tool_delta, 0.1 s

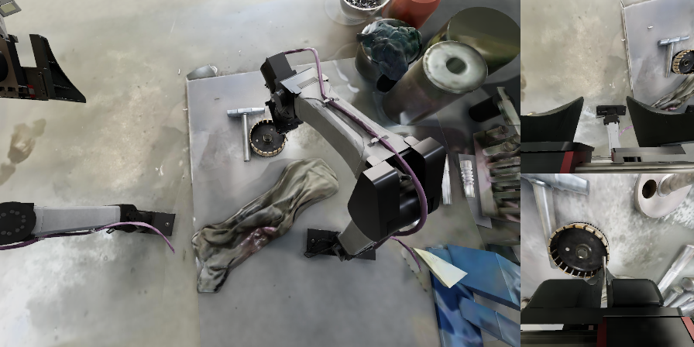R 54 564 264, -6 96 28, 95 -3 30, 5. L -443 336 247, 6 89 46, 100 -2 -9, 87. Camera 654, -4 98 21, 100 4 0

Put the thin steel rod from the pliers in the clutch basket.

R515485500504504496495 L500500500
